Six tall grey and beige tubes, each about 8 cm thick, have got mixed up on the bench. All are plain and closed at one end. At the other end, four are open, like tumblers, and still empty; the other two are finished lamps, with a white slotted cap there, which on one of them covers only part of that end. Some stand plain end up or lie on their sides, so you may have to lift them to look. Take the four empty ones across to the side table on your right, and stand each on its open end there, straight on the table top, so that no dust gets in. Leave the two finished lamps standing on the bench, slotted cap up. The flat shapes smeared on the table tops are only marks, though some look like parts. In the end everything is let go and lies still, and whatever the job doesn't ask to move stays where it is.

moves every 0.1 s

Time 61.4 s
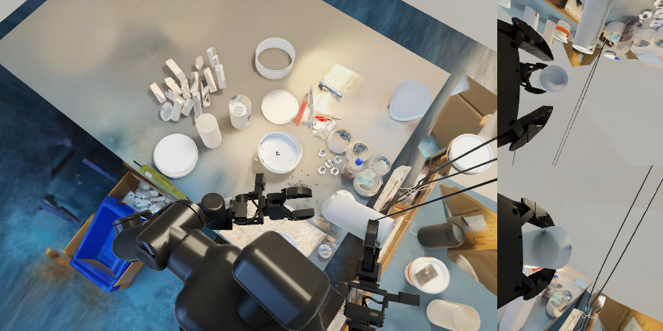C573 R591728279525500597543589489090e547716136 L553742296598480505479409535105e414733267

R521516478 L470508518509498507500
R520516479498500498490 L473507521511497508500
R519516479497500496490 L474507525513497510500
R519517479495499493490 L475506527514497510500
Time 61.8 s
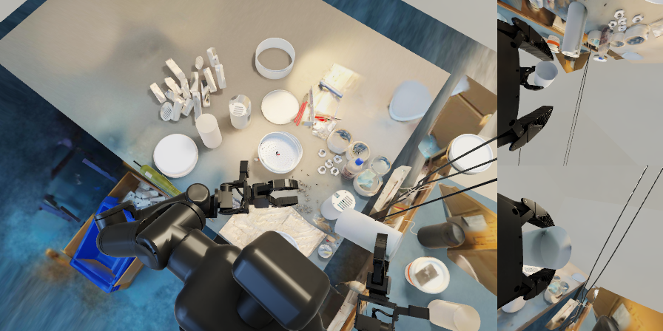C573 R599735270525502597547587487090e550711132 L542744305599490506489402519105e405726270

R518517480494499491490 L475506528514497510500e484484504
R518517480493499489490e503491495 L476506528513497510500e485485503
R518516480493498489490 L476505528513497510500
R519515480494499490490 L476505529514497510500
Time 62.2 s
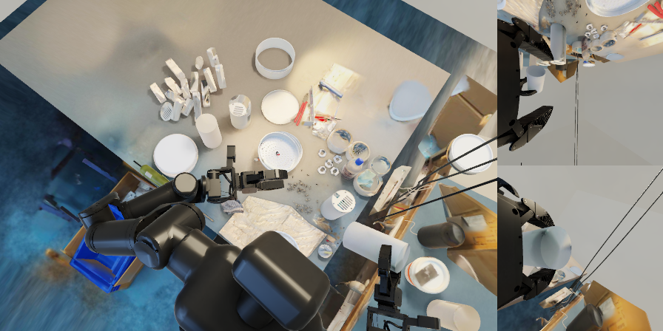C573 R605741263523507597559579481090e551707130 L534745314600500508500400501105e399720273

R518516481494499490490 L476505529514497510500
R517516482494499490490 L475505528514497510500
R517515482494499490490 L475505527514497510500
R516514482494499490490 L474505527513497510500
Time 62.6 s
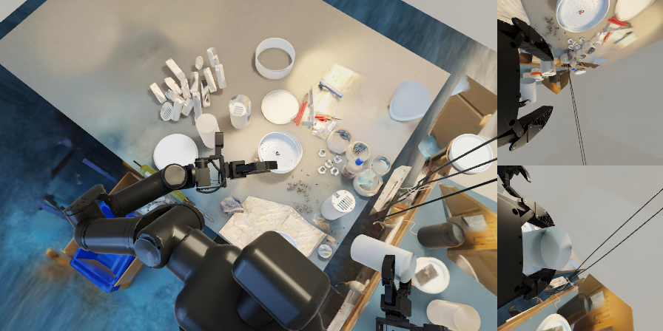C573 R612749255522513597571566475090e554704129 L523746327598512514515403479105e393712275

R516514483494499490490 L473504527513497510500
R516514483494499490490 L472504526514497510500e492489493
R516514483494499491490 L471504525514497510500e493491490
R516513484495499491490 L470504524513496510500
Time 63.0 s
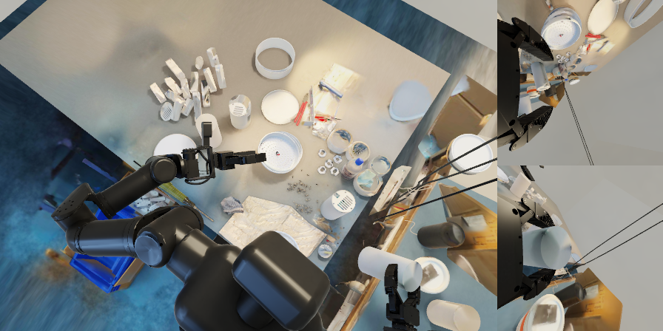C573 R617755248522518596580553472090e555702128 L513747337595522521529413461105e390707273

R515513485495499491490 L470504523513496510500
R515513485495499491490 L469504522513497509500
R515512486495499491490 L468503521513497509500
R515512487495499492490 L467504521513496510500
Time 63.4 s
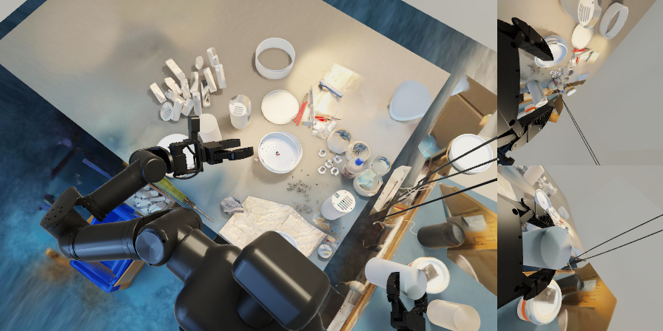C573 R622760242522523595586541470090e556702128 L502748345592528528539424448105e388703270

R514512487496499492490 L467503519513496509500
R513512488496499492490e499506503 L467503518513497509500
R512513488496500492490 L466504517513497510500
R513512489496500492490 L465503516513497510500e500498480
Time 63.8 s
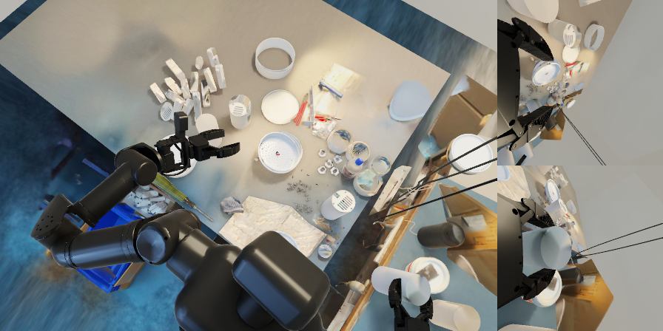C573 R627767237524527593591527469090e557704129 L488749353586534539552445435105e386700263

R512512489496499493490 L465503515513497509500e501500479
R511512490496499493490 L465503515513496509500
R510513491496500493490 L464505514513496509500
R509513492497499493490 L465508514513496509500
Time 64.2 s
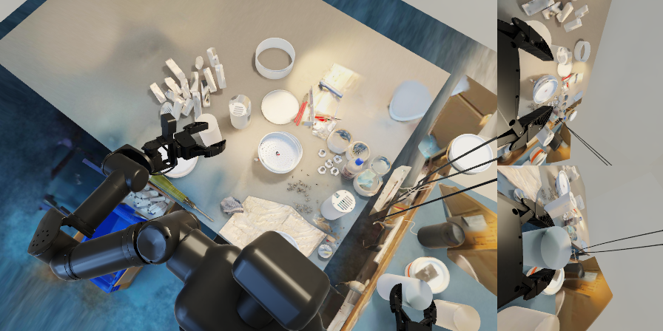C573 R631773232525531592594515469090e558706131 L475750358579536549560466428105e386700256

R510513492497499493490 L465510515513496509500
R509513492497500494490 L468514515512497509500
R508513493497500494490 L470519515512497509500
R507513494497500495490 L475524516511497508500
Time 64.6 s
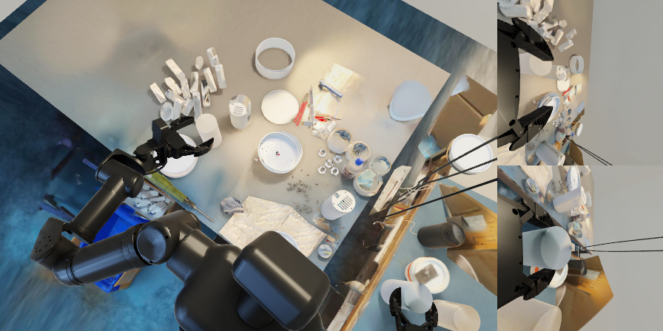C573 R633778229526533591595506470090e559709132 L464754364574535558565486425105e387701253

R507512495498500496490 L479528516509497507500
R507511496499500497490 L482527516508497506500e512523502
R505510497 L488530515504498503500e514525506
R504508498500500498490 L494533515
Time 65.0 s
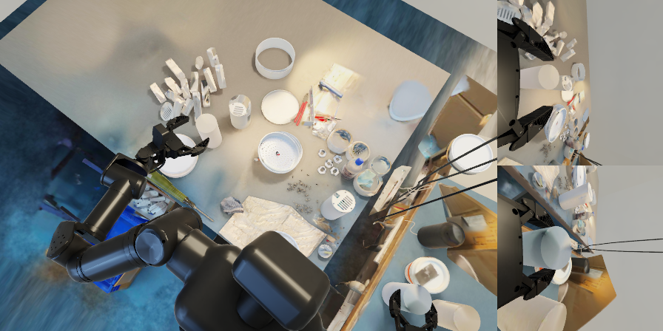C573 R635784227527535590596501471090e560712135 L457768371569534563568499426105e392711255

R503507499 L496532514
R502505500 L499530512
R502503500 L501527510
R502502500 L502523508
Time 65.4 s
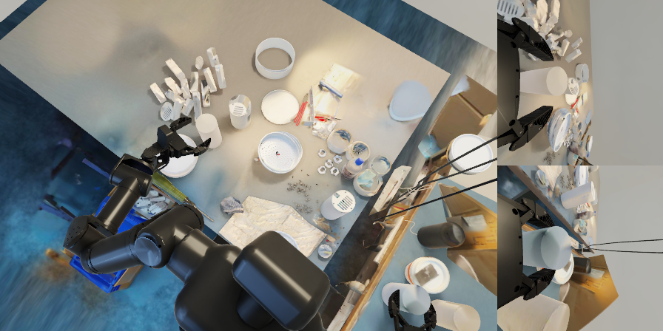C573 R636786227527535590596500471090e560714136 L458779375569534564568499427105e397718260

R501501500 L502518507
R501501500 L501515506
R501502500 L500512505
R501502500 L499510503
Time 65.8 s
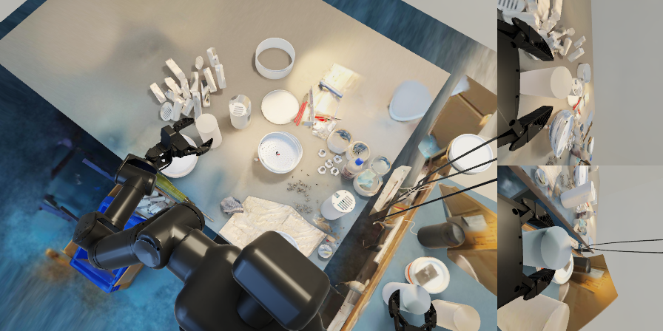C573 R636786227527534590596500471090e560715137 L459784377569534564568499427105e400721264

R500503499 L500508502
R500503499 L500507502
R500504499 L500507502
R500505499 L499507502
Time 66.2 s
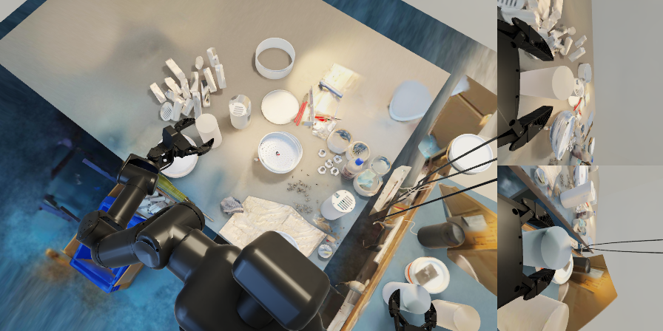C573 R636786228527533590596500471090e560715137 L460787378569534564568499426105e401723265

R500505498 L499507501
R499505498 L499506501
R499505498 L499504500
R499505498 L498502500
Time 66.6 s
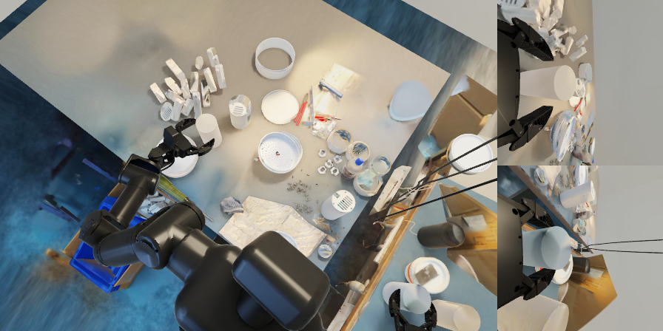C573 R636786228527533590596500471090e560715137 L460788378569534564568499427105e402724265

R499505498 L498501500
R499505498 L498501500
R499505498 L498501500
R499505497 L498501500
R499505497
R499505498
R499505498
R499505498498501501517 L501509502
R499505498498501501517 L504517504
R498502498500500500514 L509524506
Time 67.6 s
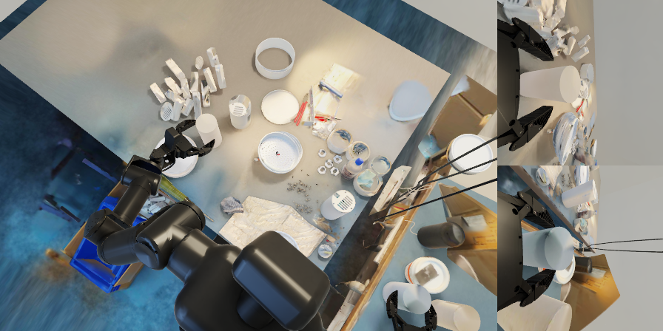C573 R636788227528535590595500470099e560715137 L460792379569535564568500427105e404726267

R500498500500500500507 L510527508
R500493497 L509524507
R500484495 L508519506
R499479491 L506512504
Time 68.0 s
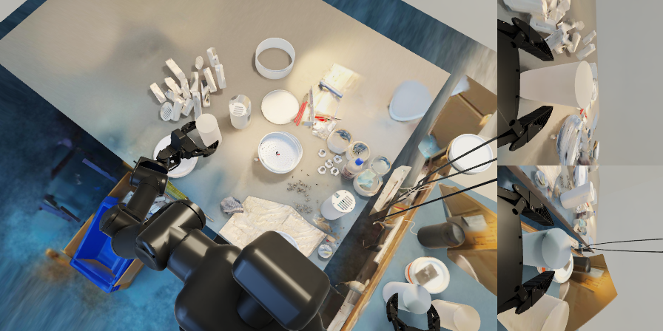C573 R636784226528535590595501470106e559712134 L463802382569535564568500427105e412732272

R497476490 L505508502
R498480492 L503503501501500500460
R499486494 L502501501501500500460
R498484494 L501491500500500500461
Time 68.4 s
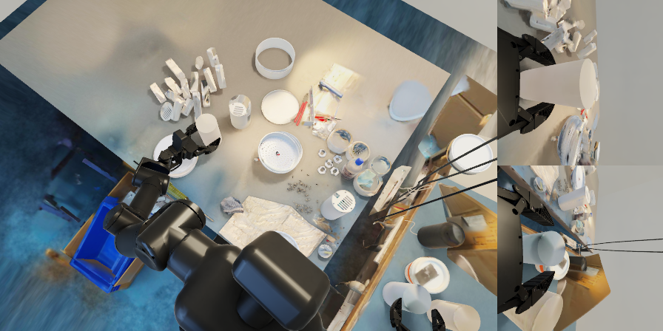C573 R635776223528535590595501470106e557706130 L463804382568534564568500427082e413732273

R497479493 L501481500500500500476
R488482502 L500468501501501500484
R480488511 L501460503501501499484
R482494511 L501469502501501500484
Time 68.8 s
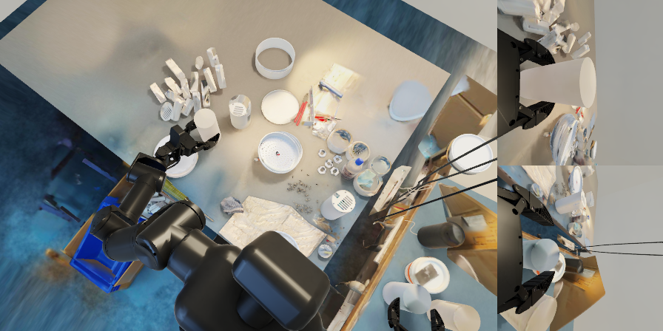C573 R630770225528535590595500470106e554701127 L463793382569535564568499427079e406727269

R483495511 L501471501
R480496514 L501466500502501500490e488489490
R480496514501499500500 L501463502503502500490e490490491
R477496516502496497500 L511471493506505502490
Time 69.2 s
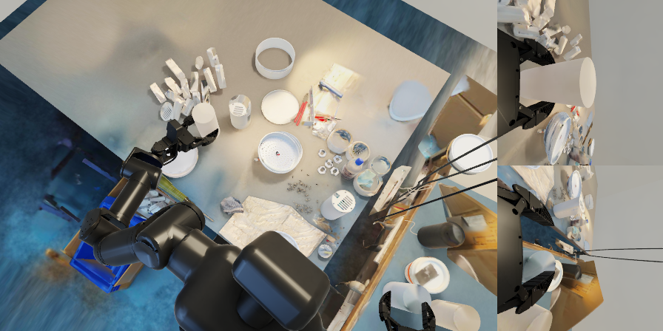C573 R622769230527534590596499472106e552700127 L464782381569534563567502426079e402724266

R474495520502494495500 L521477484509508503490
R472494523504491492500 L528483480511510503490
R472493523505489490500e495516507 L528489479512510504490
R473497522505488490500 L529492478511510504490
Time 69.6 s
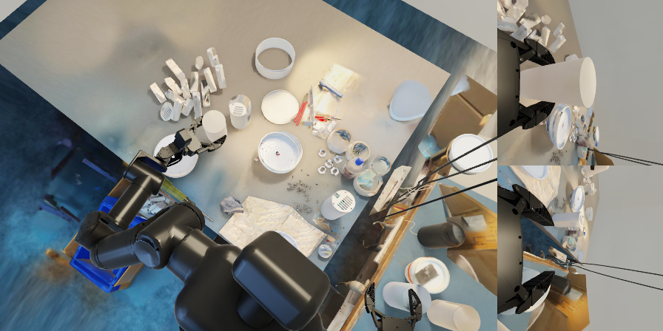C573 R610767239517527595598487486106e550704128 L474776373576529559555519419079e401722263

R474496522506488489500 L529493477511510504490
R474496522505488489500 L530493478511510504490
R474496522505488489500 L529493478511509503490
R474495522505488489500 L529492478511510503490e505505496
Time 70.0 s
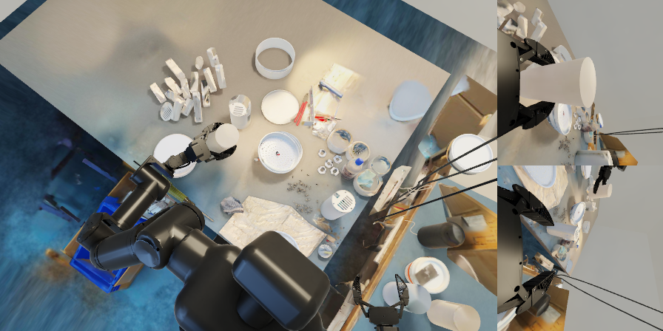C573 R599765248503518598596471502106e552711133 L485775364581526552542536416079e401723262

R474496522505488489500 L530493478511510503490
R474496523505488489500 L530491480512509503490
R474496523505488489500 L530492480512510503490
R474495523506487489500 L530492479511510503490
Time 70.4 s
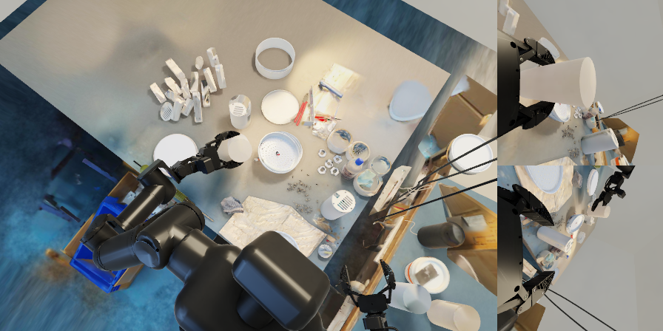C573 R587764257487512598588455517106e555718138 L496774355587524544527552419079e403725262

R474495522505487489500 L529492480511510504490
R475496523505488489500 L530491479511510503490
R474495523505488489500 L530491479512510503490
R474495523505488489500 L530492479512510503490
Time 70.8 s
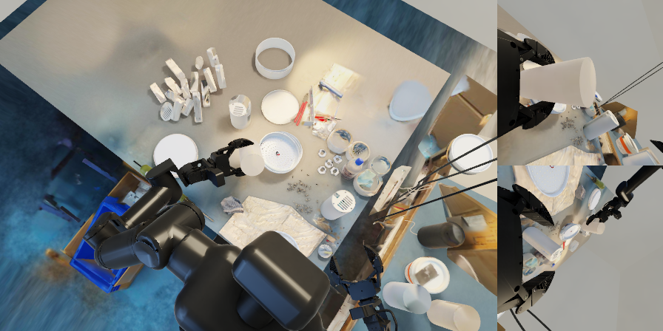C573 R577763265473510596576442528106e558723144 L506774347590524536513564424079e404725262

R474495522506487489500 L530492480511510503490
R474495523506487489500 L530492479511510503490
R474495523505488489500 L530491479511510503490
R474494523505488489500 L529492479511510503490
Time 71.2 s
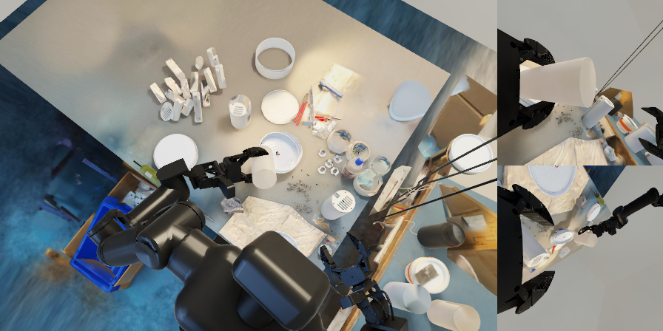C573 R564762275455510589557427537106e563730153 L518773336593525526497577436079e405727265

R473494523506487489500 L529492480511509503490
R474494523506487489500 L529492480511509503490
R474495523505487489500 L530492479511510503490
R474495523505488489500 L529492480510509503490
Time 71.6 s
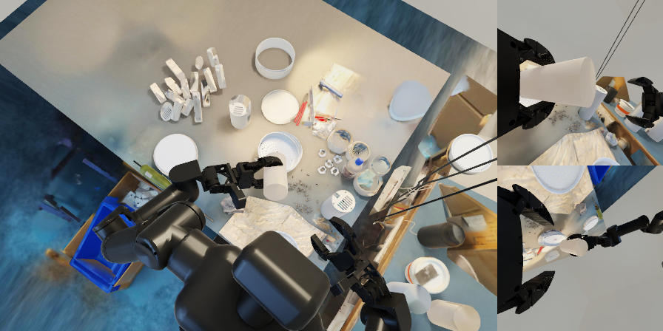C573 R553761284441513579536416541106e568734163 L529772328594528517483585451079e408729267

R477495521505490491500 L526493482509508502490
R484495514503493494500 L518493487506505500490
R488497512502496496500 L515494490503503500490
R488498511502497497500 L514494491502502500490
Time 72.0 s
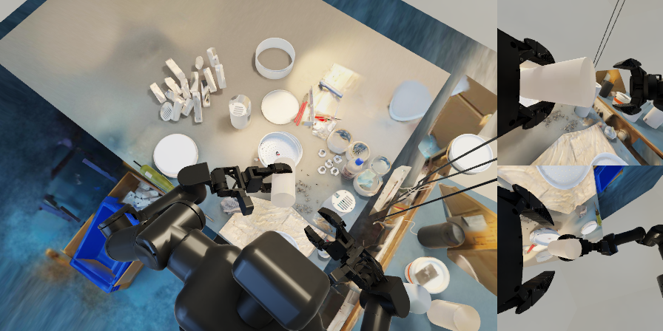C573 R547760289435515575526412540106e570736170 L535772323594530513478588458079e410730268

R488497510502498499500 L514493492
R491498508501498499500 L511494493502501499490
R494498505 L508495496
R496499505 L507495497
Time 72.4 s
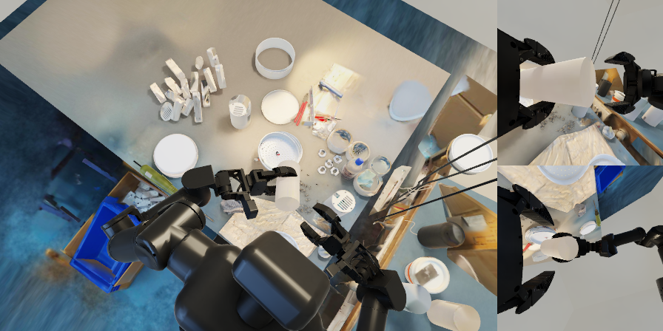C573 R543759292433515573523411540106e569738173 L539771320595530512477589460079e411732267

R495499505 L507495497
R495499505 L507495496
R495499504 L507495497
R495499504 L507495497
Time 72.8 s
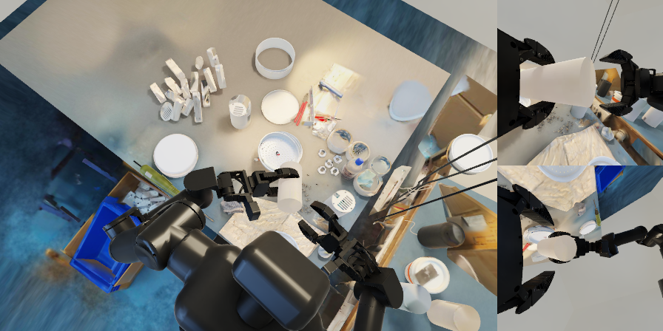C573 R541760294433515573523411540106e568739174 L541771318595530513477589460079e412732266

R495498504 L506495497
R497498503 L504495498
R499499502 L503495499
L503496500
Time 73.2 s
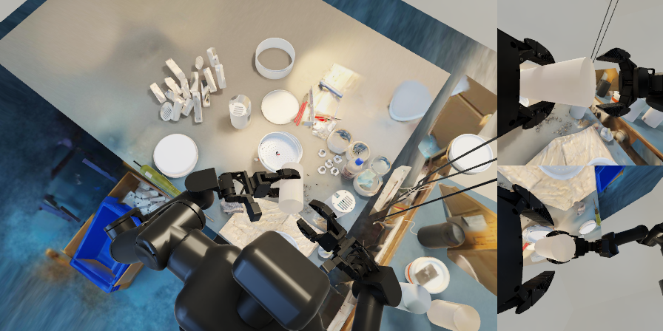C573 R540759295433515573523411540106e568739175 L542771318595530513477589460079e413733265

L502496500
L502496500
L502496500
L501497500
L501498500
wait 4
R494502506
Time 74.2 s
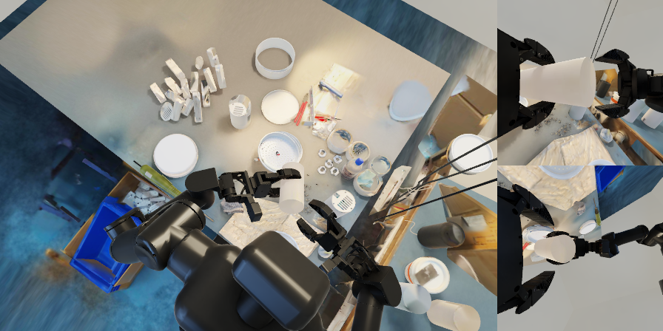C573 R540760295433515573523411540106e567739175 L542770317595529513478589461079e413733266

R488504512500501499500
R483503517
R481502519
R483502518
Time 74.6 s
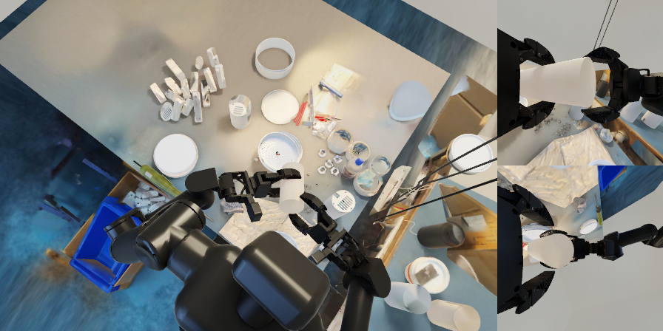C573 R533762302434516573522411540106e563741180 L542770317595529513478589461079e413733266

R486502515
R492501510e504500505
R495500506e508498501
R498501502500500500460
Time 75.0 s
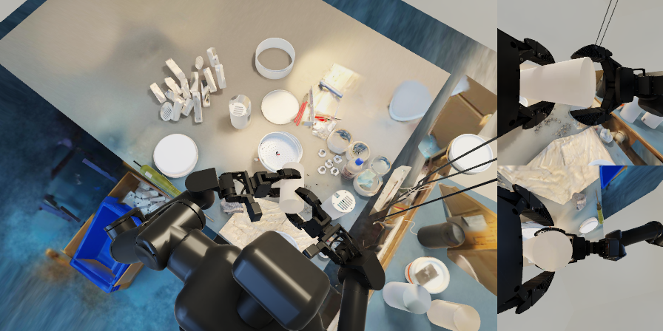C573 R530762306434516574523411539104e563742182 L542770317595529513478589461079e413733266

R498499501500500500460
R500499500500500500461
R500499499500500500476
R499501499500500499484
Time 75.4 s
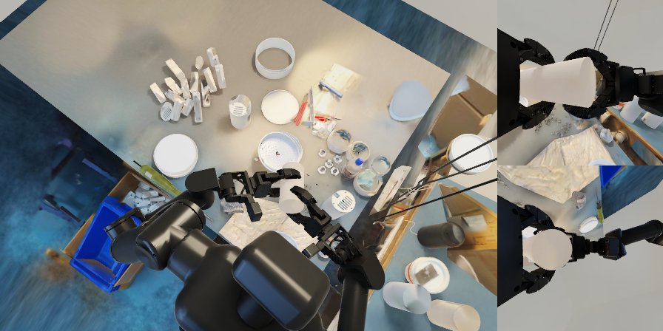C573 R530762306434515574523411539079e564742182 L542770318595529513478589460079e413733266

R499501499500500499484
R499501499500500500484
R499501499 L500500500500501500527
L500500500500501500527
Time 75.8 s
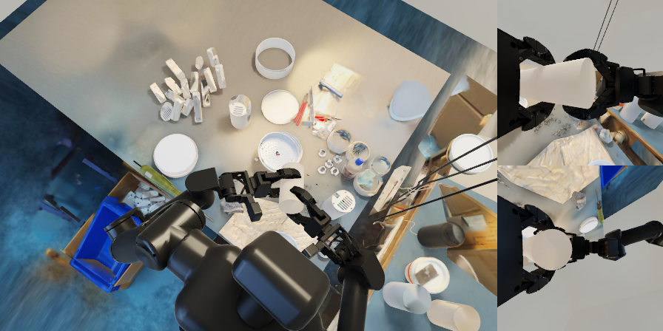C573 R530762306434516574522411539079e564742182 L543769317595529512478589460088e413733266

L499500500500500500523
R502499501 L498503500500500501510
R500493493e507496490 L491502500
R499488485e506494481 L486500499
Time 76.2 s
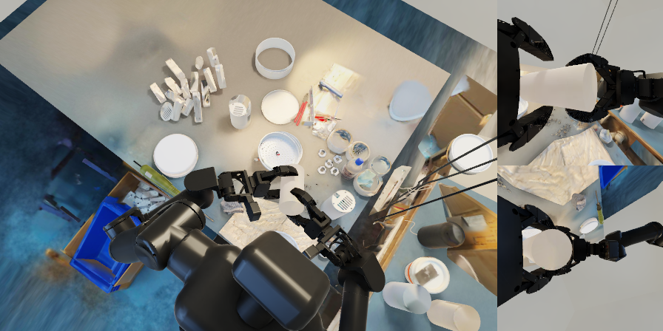C573 R530762304435516574523411540079e564741179 L541769318595528512478589461105e412732266

R495485475 L482497497
R495484470 L480496496
R504487468 L480497497
R512491468 L482497497
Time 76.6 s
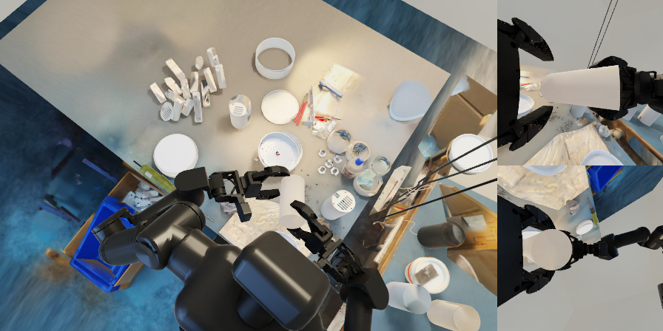C573 R529758294434516574523411540079e564738169 L535767317595528512478589461105e407728264

R515493470 L484497497
R518495472498503502490 L487498497
R521497472496507505490 L490499498
R522499473496509506490 L492500498
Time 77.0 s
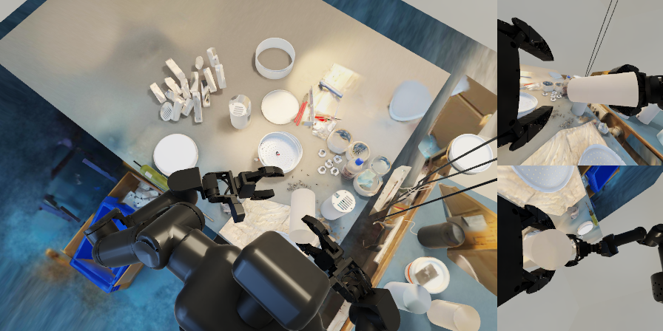C573 R537756282437516576528413541079e566731157 L530765316595529512478589461105e403725263

R522500473494511508490 L494500498
R524500474493513509490 L495500498
R524501473493513510490 L496500499
R524501473493514510490 L496500499
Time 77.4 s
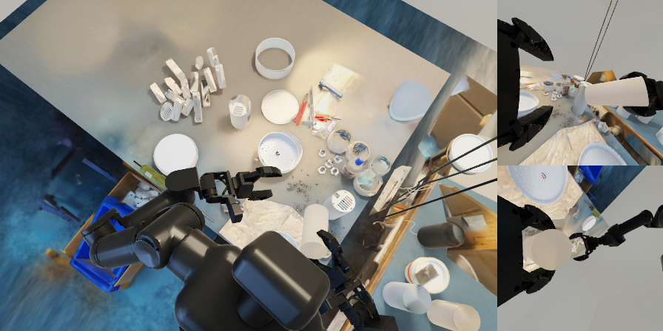C573 R548757270451516586548423542079e560722143 L528765316595529512478589461105e402724262

R524501474492514509490 L497500499
R523501474492514510490 L498501499
R524501474493514510490
R524502474493514509490
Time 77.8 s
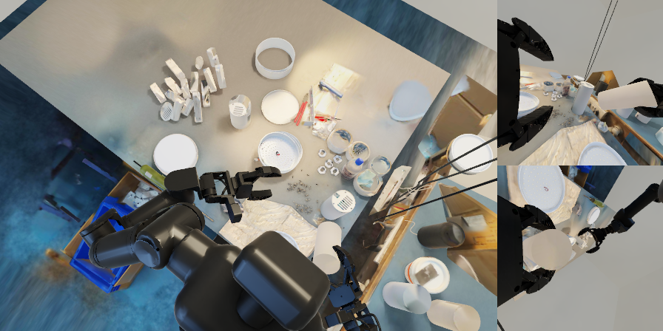C573 R558758259467521592567436538079e552711133 L527765316595529512478589461105e401723262

R524501475493513509490
R524501475493513510490e488472483
R524502474492514510490
R524502474492514509490
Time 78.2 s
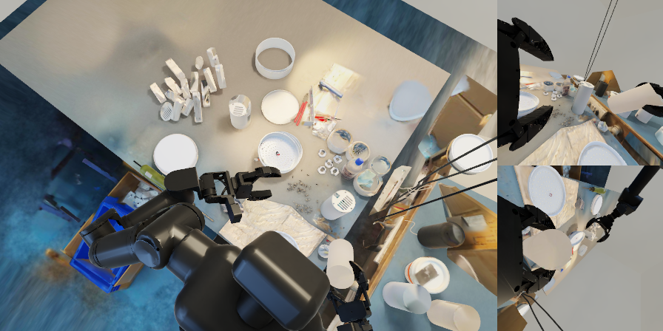C573 R567759250481526595581449530079e547702127 L527765316595529512478589461105e401723262

R524501475493513509490
R524501476493513509490
R523502476492513509490
R523502475492513509490
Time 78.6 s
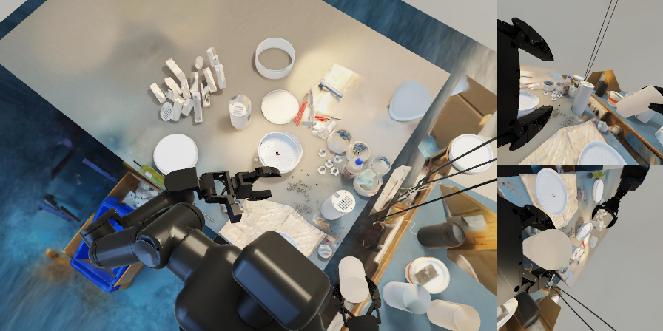C573 R579760239498536593593466516079e540691123 L527765316595529512478589461105e401723262

R523502475493513509490
R523503476493513509490
R523504476493512509490
R523504477493512509490
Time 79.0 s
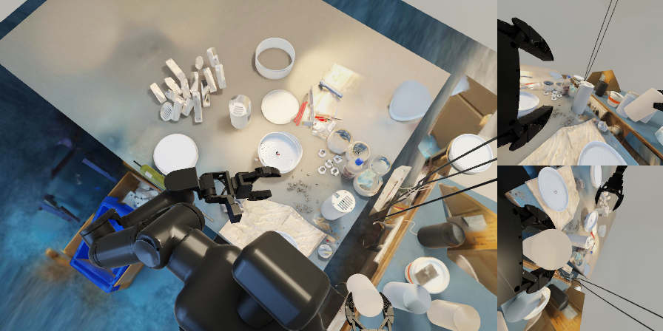C573 R589763228509547588598481499079e537684122 L527765316595529512478589461105e401723262

R524505477492513509490
R524505477493513508490
R524506477493513508490
R524508477492513509490
